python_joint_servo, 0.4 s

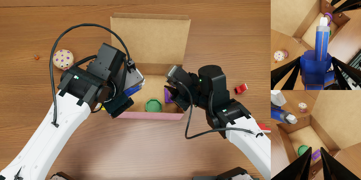R joints 20 72 40 -9 -21 -28, 315 -81 161, 56 55 -62, 77 -61 15, 20. L joints -29 83 79 -67 4 27, 269 85 218, 26 -22 -94, -82 -56 -9, 74. Camera 23 42 902, 35 -1 -94, -3 -100 0
right.servo_j([0.342, 1.260, 0.699, -0.161, -0.359, -0.482])
right.gripper.move(0.020)
left.servo_j([-0.505, 1.453, 1.378, -1.167, 0.065, 0.463])
left.gripper.move(0.074)

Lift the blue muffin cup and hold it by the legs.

right.servo_j([0.322, 1.208, 0.570, 0.068, -0.551, -0.763])
left.servo_j([-0.504, 1.435, 1.381, -1.164, 0.078, 0.466])
left.gripper.move(0.033)
